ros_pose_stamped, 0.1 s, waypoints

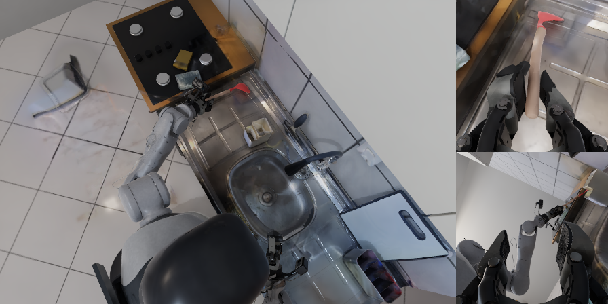R 297 -62 200, 46 81 35, 45 13 -88, 58. L 389 574 144, 81 30 -51, 37 -93 5, 11. Camera 153 25 1203, 16 26 -95, 86 -51 0
right_pose: {position: {x: 0.2969, y: -0.0622, z: 0.1999}, orientation: {x: -0.566, y: 0.052, z: -0.340, w: 0.749}}
right_gripper: {position: 0.0578}
left_pose: {position: {x: 0.3888, y: 0.5744, z: 0.1442}, orientation: {x: -0.851, y: -0.178, z: -0.490, w: 0.071}}
left_gripper: {position: 0.0106}

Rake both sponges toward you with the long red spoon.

right_pose: {position: {x: 0.2969, y: -0.0622, z: 0.1998}, orientation: {x: -0.565, y: 0.054, z: -0.342, w: 0.749}}
right_gripper: {position: 0.0583}
left_pose: {position: {x: 0.3708, y: 0.5742, z: 0.1128}, orientation: {x: -0.844, y: -0.181, z: -0.499, w: 0.072}}
left_gripper: {position: 0.0000}
